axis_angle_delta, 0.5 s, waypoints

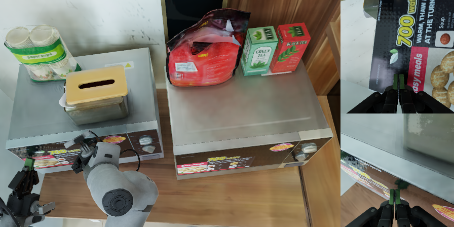R 350 624 242, 25 76 -60, 94 -33 -3, 0. L 216 778 207, 86 26 43, 41 15 -90, 0. Camera 236 157 1122, 37 31 -88, 55 -83 -6

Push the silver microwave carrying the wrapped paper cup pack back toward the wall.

right position: 0.1 0.0 -0.1; gripper: 0.0
left position: -0.2 -0.1 -0.2; rotation: -0.61 0.31 0.73 0.1; gripper: 0.0
